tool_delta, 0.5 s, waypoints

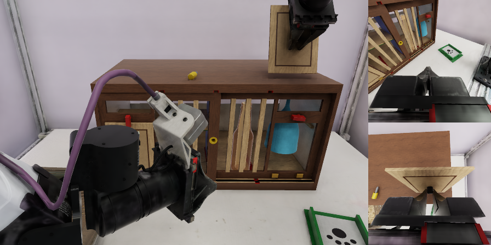R 253 59 593, 2 62 78, 100 0 -2, 15. L 42 261 344, 76 9 64, 65 1 -76, 0. Camera 425, 0 40 92, 100 0 0

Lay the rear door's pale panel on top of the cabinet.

R483497542501486499494
